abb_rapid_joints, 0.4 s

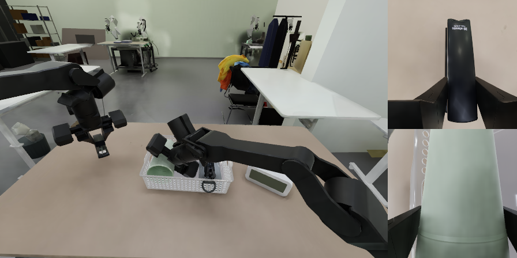R joints 48 151 132 -22 -5 63, 446 108 54, 44 61 -66, -5 -72 -69, 75. L joints -15 125 118 -71 -14 -49, 465 321 131, 26 18 -95, 58 -82 1, 24. Camera 33 13 468, 83 -2 -56, -1 -100 1
T_ROB_R: MoveAbsJ [48.0,151.4,131.6,-22.0,-4.7,63.3], vmax, fine, tool0;
T_ROB_R: g_MoveTo 75.4;
T_ROB_L: MoveAbsJ [-15.4,124.9,118.2,-71.1,-13.9,-49.3], vmax, fine, tool0;
T_ROB_L: g_MoveTo 23.6;

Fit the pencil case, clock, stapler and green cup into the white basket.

T_ROB_R: MoveAbsJ [48.1,152.0,131.5,-21.8,-4.3,63.5], vmax, fine, tool0;
T_ROB_R: g_MoveTo 53.6;
T_ROB_L: g_MoveTo 3.2;
